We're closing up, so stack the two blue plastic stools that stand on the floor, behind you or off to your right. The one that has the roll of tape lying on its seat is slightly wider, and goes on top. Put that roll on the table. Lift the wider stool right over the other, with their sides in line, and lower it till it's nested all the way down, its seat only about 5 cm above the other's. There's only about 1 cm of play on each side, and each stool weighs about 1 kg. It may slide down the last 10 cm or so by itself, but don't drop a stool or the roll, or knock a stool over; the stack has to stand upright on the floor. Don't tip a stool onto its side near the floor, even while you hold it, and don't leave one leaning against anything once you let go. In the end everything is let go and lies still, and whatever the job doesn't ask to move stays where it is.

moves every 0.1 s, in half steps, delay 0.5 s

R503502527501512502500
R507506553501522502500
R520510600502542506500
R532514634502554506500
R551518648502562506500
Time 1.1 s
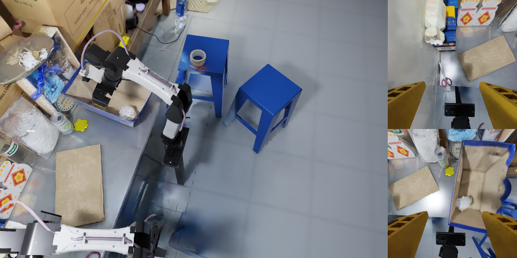C564 R418725399455589505525507597094 L381729264456588516526496596094

R562520647502564506500
R578520639504562505500
R588518632503562503500
R601520622503560503500
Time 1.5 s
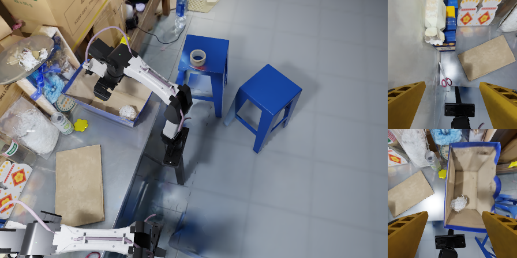C564 R420725409454588512538507592094 L381729264456588516526496596094

R611518618503560503500
R622518605503560503500
R628518598505558502500
R636518586505556502500
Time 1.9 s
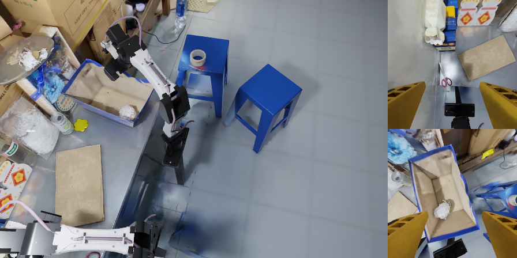C564 R430728433459586530568507573094 L381729264456588516526496596094

R643518577504556500500
R650520563503556501500
R653518555504556500500
R658518540504554500500
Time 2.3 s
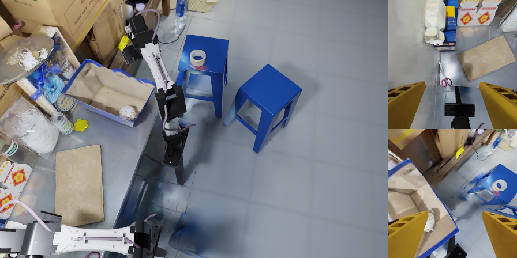C564 R449731452470584546589506546094 L381729264456588516526496596094

R658518531504552500500
R661518517504552500500
R662518508504552500500
R663518495504552498500
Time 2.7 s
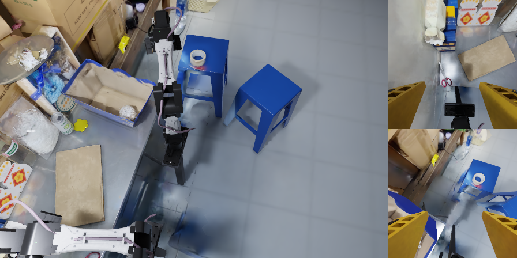C564 R475734465488582557599506512094 L381729264456588516526496596094

R661518486504550498500
R660518474504550498500
R660518463504550498500
R606516473502534499500
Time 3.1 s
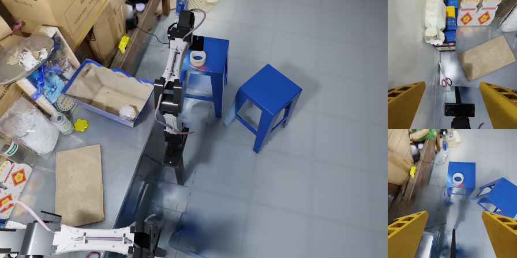C564 R498735469504580560599506486094 L381729264456588516526496596094

R551512487500518500500
R511506500
R503504503
R503504503
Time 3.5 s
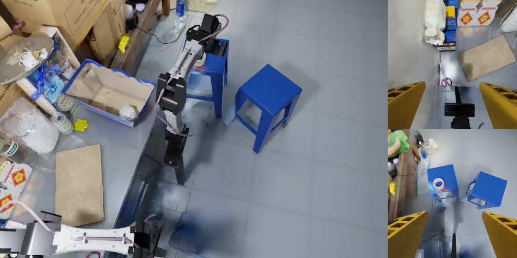C564 R528738466524577558590505456094 L381729264456588516526496596094

R502504504
R502504504
R501504502
hold
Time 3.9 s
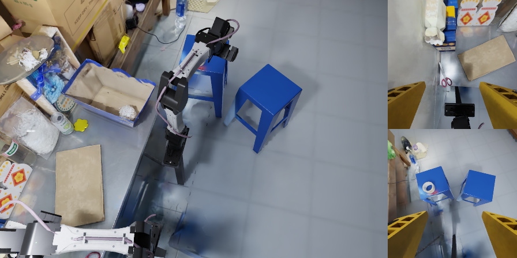C564 R535739463529577556586504449094 L381729264456588516526496596094

hold
hold
hold
R494518522500496500495
R490536543500492500495
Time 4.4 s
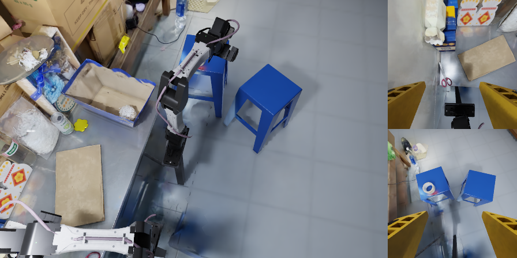C564 R535739464529577556586505449094 L381729264456588516526496596094

R472572577496486502491
R456596601494482502494
R443608611493480503492
R440610610493482503494
R436602607494482500491
R435594608497482499494
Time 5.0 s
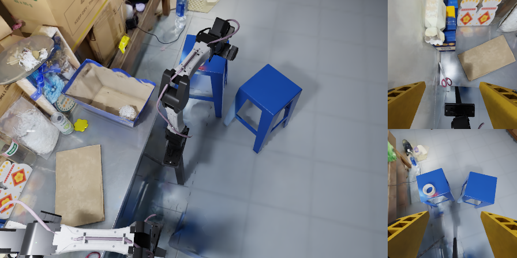C564 R535742469529576558587505450088 L381729264456588516526496596094

R430580612501482497492
R428566617506482498494
R421562618506482498491
R417564617506484498494
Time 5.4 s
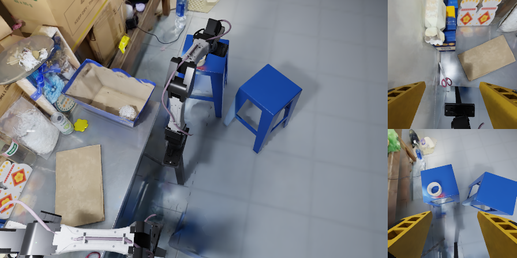C564 R527762487520579558592506460077 L381729264456588516526496596094

R424570612504486498492
R428576608504486498494
R450578599506490498500
R464580591506494498500
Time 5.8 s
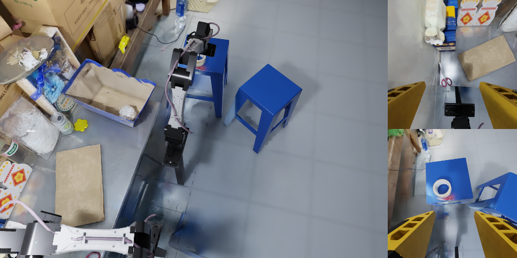C564 R515781504513581557595505471066 L381729264456588516526496596094

R483572579506496498500
R493564570507498497500
R496530547507500497500
R495500530506500498500
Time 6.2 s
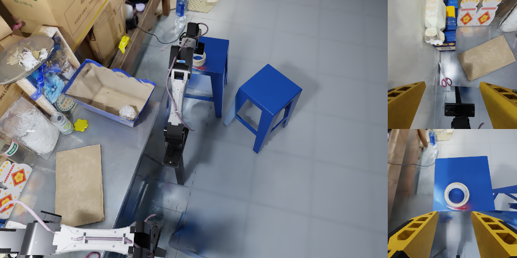C564 R503798520507582557598505480056 L381729264456588516526496596094

R495476524507498497500
R493466525510498498500
R493474518506498498500
R492476516506498498500
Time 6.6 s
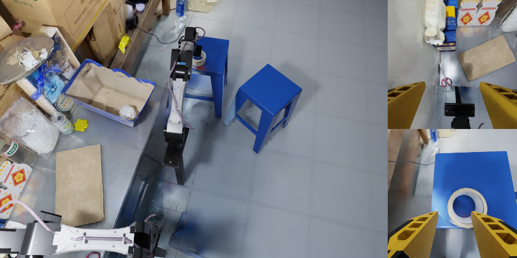C564 R501815531506582557598505481056 L381729264456588516526496596094

R493480514
R494492507
R497496503
hold
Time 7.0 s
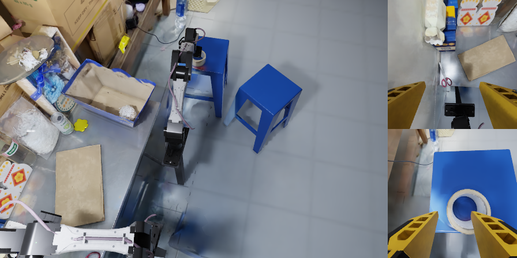C564 R501816532507581558598505481056 L381729264456588516526496596094

R501504497
R501504497
R499504498
hold
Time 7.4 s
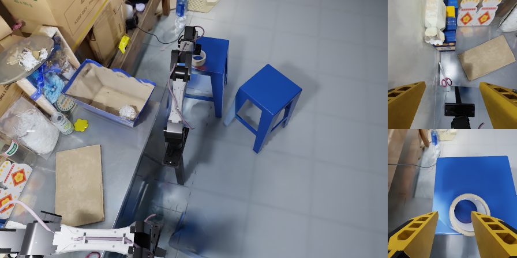C564 R500813534507580560598505482056 L381729264456588516526496596094

hold
R498516501
R496530502
R496546506
R497550508
R498542510
R499526509
R499514513
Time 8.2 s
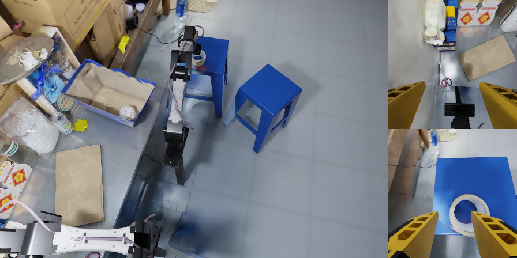C564 R500814534507580560598505482056 L381729264456588516526496596094

R500508515
R501510513
R499514509
R499516509
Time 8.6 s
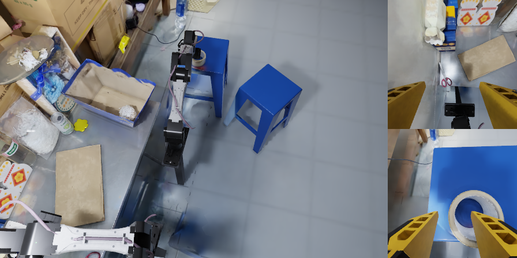C564 R500823534507581558598505482056 L381729264456588516526496596094

R499514509
R499510509
R500504506
R500498506
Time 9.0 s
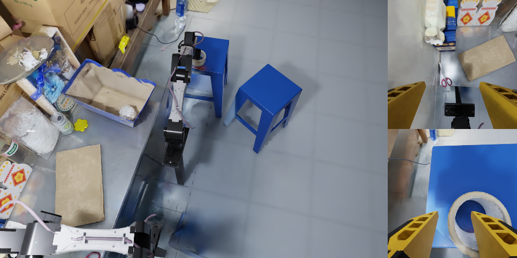C564 R500826535507581559598505482056 L381729264456588516526496596094

R500496504
R500496504
R500498504
R500498504
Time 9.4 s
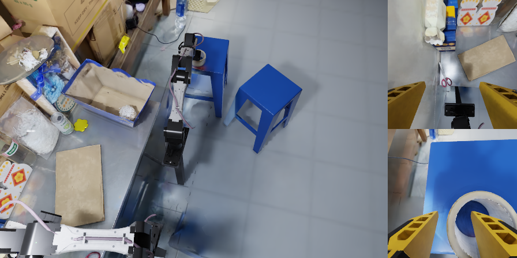C564 R500829536507581559598505482056 L381729264456588516526496596094

hold
hold
hold
hold
R500500500500500500460
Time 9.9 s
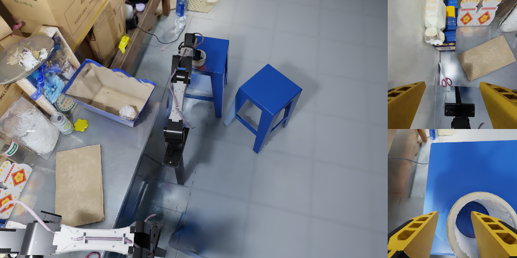C564 R500829536507580559598505482056 L381729264456588516526496596094

R498500501500500500460
R500500500500500500465
R497502499500498500481
R497502499500498500481
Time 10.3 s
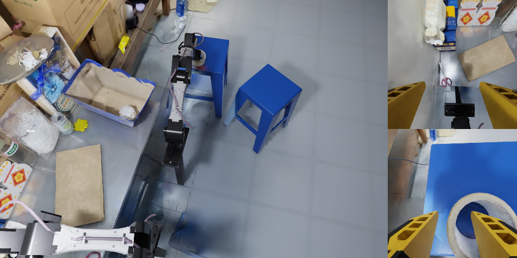C564 R500828536507580560598505482056 L381729264456588516526496596094

R497502499500500500481
R498492496
R498484496
R498454490
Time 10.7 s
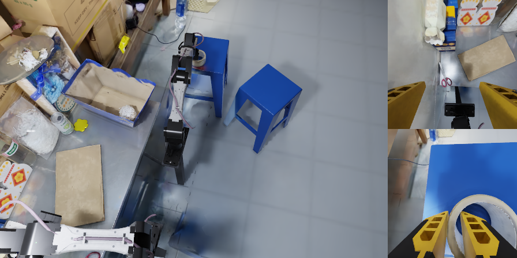C564 R500828537508580560598504482019 L381729264456588516526496596094

R497424484
R490396472500498500490
R488368472
R481346471509496501490
R475340467513496499490
R472348453511496500490
R467362442511494500490
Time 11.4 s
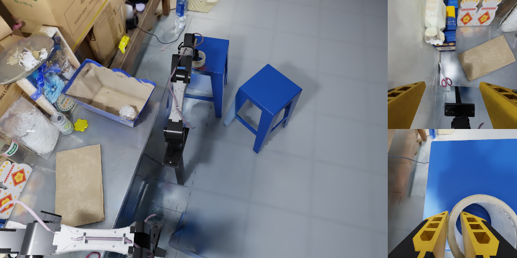C564 R499828534507582557598504482019 L381729263456588516526496596094

R466368434509494501490
R468368429509494501490
R479392455509496501490
R491420478509498501490
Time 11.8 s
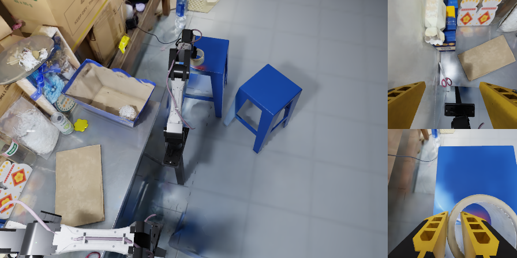C564 R496813526506583556599504483019 L381729263456588516526496596094

R499452487506500500490
R500472485
R502468488
R501462493
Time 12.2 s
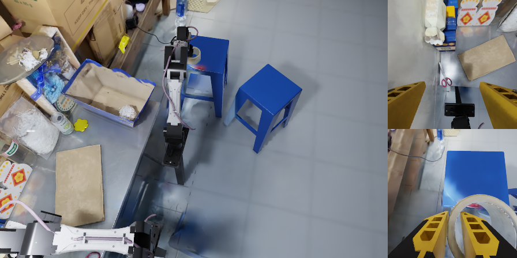C564 R490797515504581558599504487019 L381729263456588516526496596094

R500462496
R501468497
R501484497
hold
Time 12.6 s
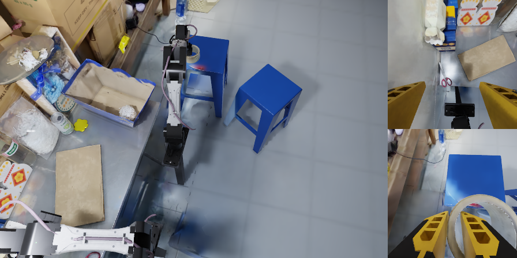C564 R490795515504581558599504487019 L381729263456588516526496596094

R501510497
R501508497
R502506499
R502506499
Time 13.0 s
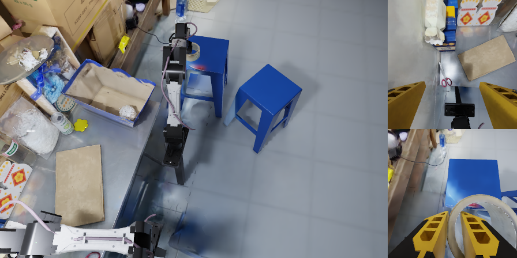C564 R490790515504579561599505487019 L381729263456588516526496596094

R500506500
R500506500
R502506499
R500504500
R500504500
R495486483
R487466464498498501490
R474422433498496501490
R462372420505492502490
R456342412511492500490
R458342409512492502490
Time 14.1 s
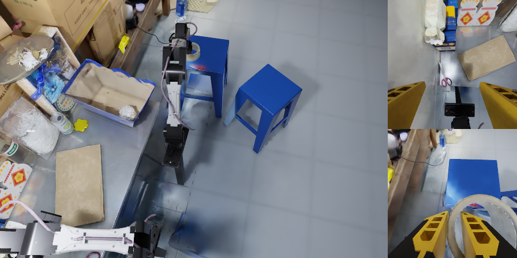C564 R490790514504580560599504487019 L381729263456588516526496596094

R457364403507492501490
R456382401504490500490
R448392396503488501490
R442396394503486501490
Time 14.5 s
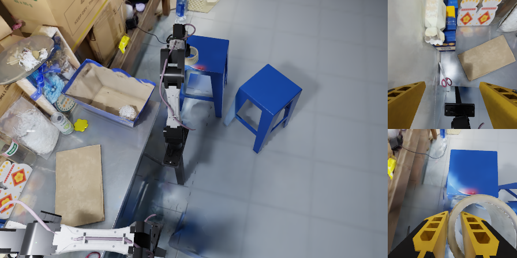C564 R486782501503583555599504489019 L381729263456588516526496596094

R433406392505484502490
R427416389505482502490
R418440383503478501490
R415456382503476501490
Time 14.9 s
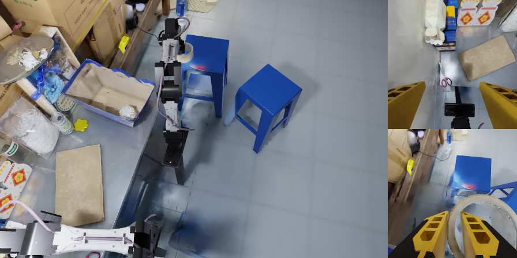C564 R479759483499583556600504495019 L381729263456588516526496596094

R411470381503472501490
R410478384502468499490
R403484389502462499490
R399490395502456499490
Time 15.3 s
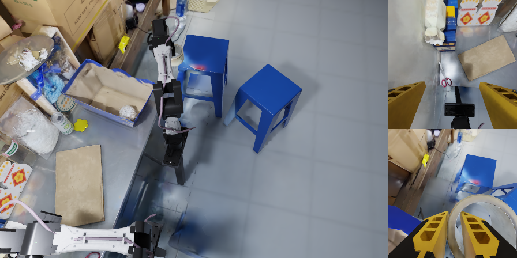C564 R468743463492582556600505508019 L381729263456588516526496596094

R395496399500452500490
R391500401499448498490
R396504396499446498490
R400504392501446497490
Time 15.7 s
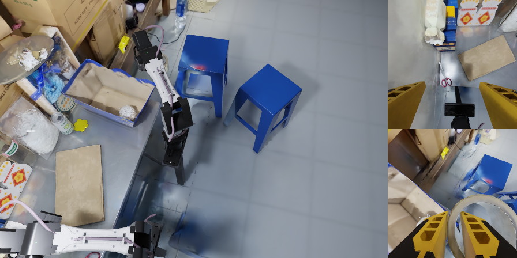C564 R451737441478582554595505530019 L381729263456588516526496596094

R414504382501446497490
R422504377501446497490
R435504371501446497490
R444504367501446497490
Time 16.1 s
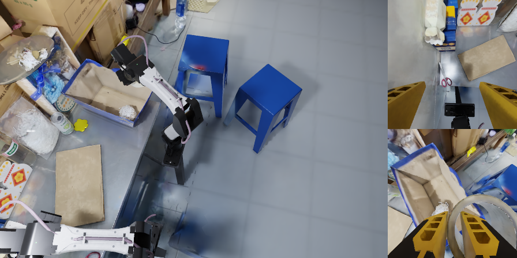C564 R430736420459581542577505564019 L381729263456588516526496596094

R458504364501446497490
R466504362501446497490
R480508359501446497490
R490512357501446497490
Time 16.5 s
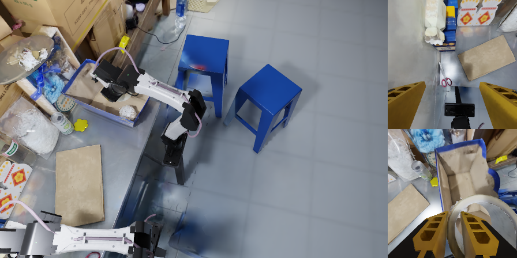C564 R417736398447581525548505587019 L381729263456588516526496596094

R500544372502452499490
R507578387502458499490
R513618427502474495490
R510632463501486497490
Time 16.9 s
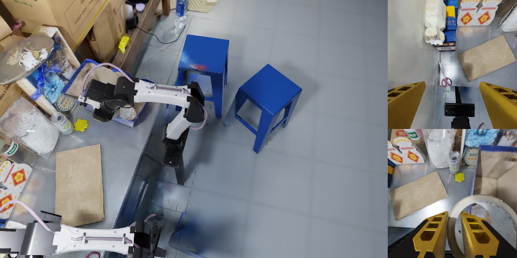C564 R412736374442581505515505599019 L381729263456588516526496596094

R507642491
R508648499
R506638500
R507628501
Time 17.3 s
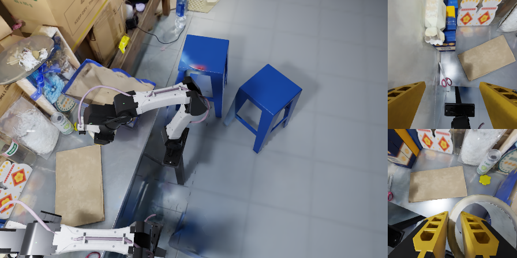C564 R412747355443581488487505599019 L381729263456588516526496596094

R506610500502500495490
R509602501503500492490
R506572500504500494490
R504548500504500494490
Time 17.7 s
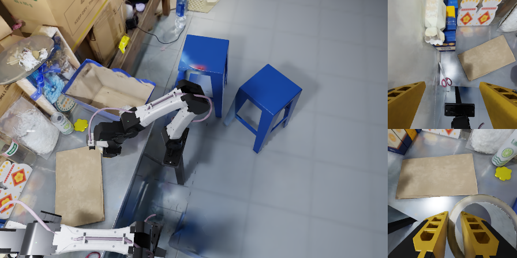C564 R413771354442580487486506599019 L381729263456588516526496596094

R502526499
R498514501
R500510500
R500510500
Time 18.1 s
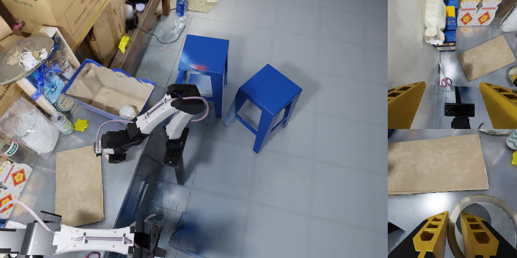C564 R413787354442581487486505599019 L381729263456588516526496596094

R500510500
R499510503
R502508504
R499504503
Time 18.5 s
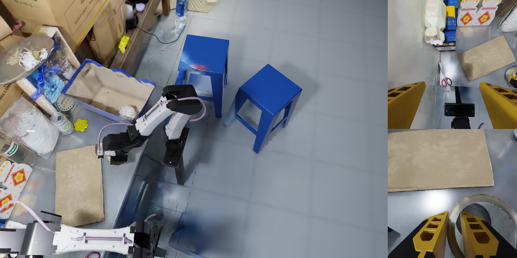C564 R414789353443581487486505599019 L381729263456588516526496596094

hold
hold
hold
hold
R500498500498500501534
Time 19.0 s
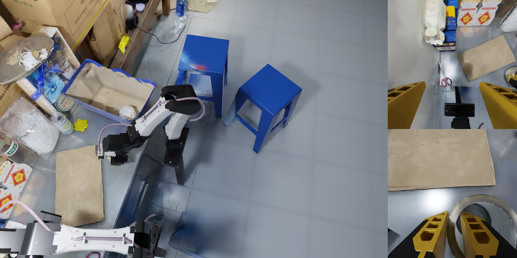C564 R414790353444582488486505599019 L381729263456588516526496596094

R500498500498500501534
R500498500500500500525
hold
hold
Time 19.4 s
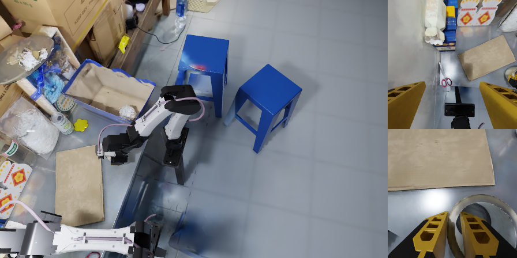C564 R414790354444582489486504599019 L381729263456588516526496596094

hold
hold
hold
hold
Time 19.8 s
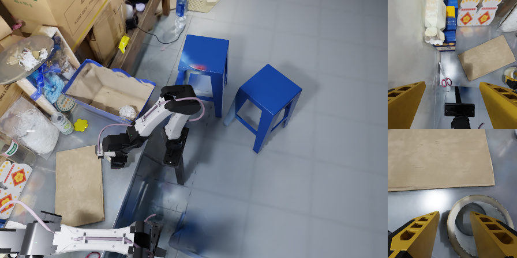C564 R413790354444582489486504599052 L381729263456588516526496596094

hold
R497490499
R494480496
R490454496
R480426493497500508500
R475384491494500511500
R476360490494500511500
R477334492495500513500
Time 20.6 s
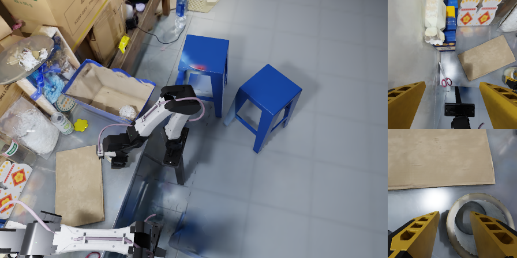C564 R415791354445583489486504599052 L381729263456588516526496596094

R478320494493500514500
R473318513495508513500
R468322533495514513500
R460364580498528512506
